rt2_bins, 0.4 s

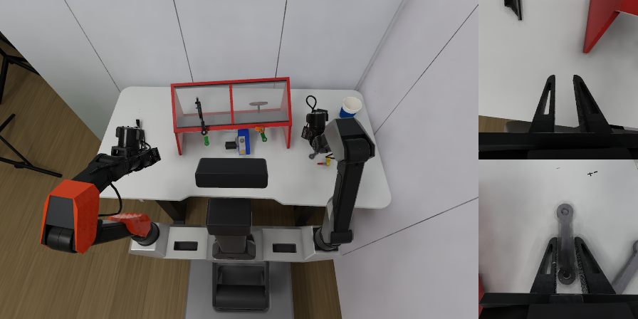R 434 -318 11, 71 -17 -68, -23 -97 0, 21. L 236 303 123, 62 1 -78, 22 -96 17, 21. Camera -194 -37 892, 48 3 -87, 4 -100 -2

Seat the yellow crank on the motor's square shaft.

0 100 134 148 134 128 108 204 128 128 128 128 128 128 203
